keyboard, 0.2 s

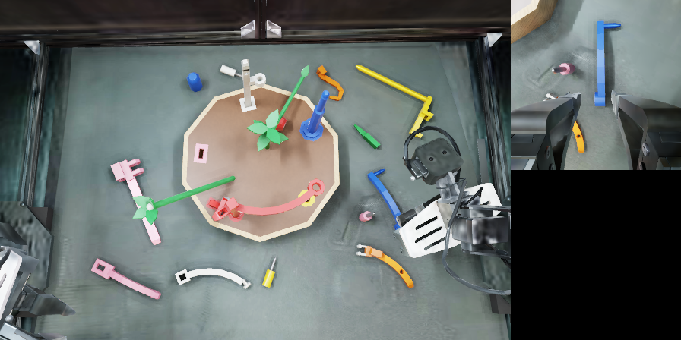R 240 637 65, -18 96 21, 90 8 43, 30. L -243 506 -80, 46 87 -19, 36 1 93, 24. Camera 718, -1 98 22, 100 1 0

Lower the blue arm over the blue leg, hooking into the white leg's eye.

R> d1 f5 q1 l1
